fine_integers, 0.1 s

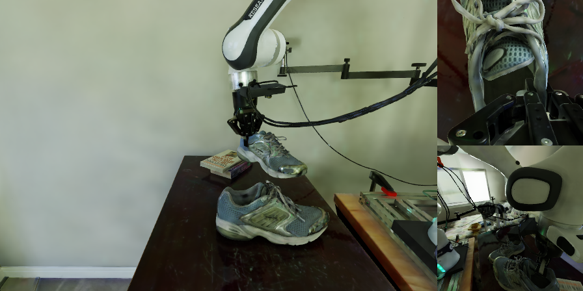R 425 -315 148, -13 7 -99, 82 56 -6, 12. Camera 465 387 377, 8 -94 -33, -100 -8 0
42544,-31529,14810,-14066,-26477,-36,1198

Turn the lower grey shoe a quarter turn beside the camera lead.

40941,-33352,14497,-17229,-24413,-682,32
